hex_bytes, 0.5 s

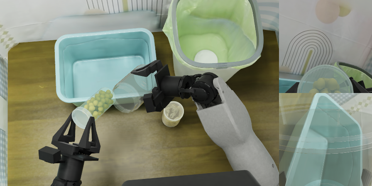R 0 1002 304, -82 54 19, -26 -64 73, 86. L -140 864 177, 21 -20 96, 88 -40 -27, 56. Camera 1273, 0 96 27, 100 0 0

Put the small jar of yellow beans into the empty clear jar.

7C58DB8B296186785938B8007FF8008018007FF8D9
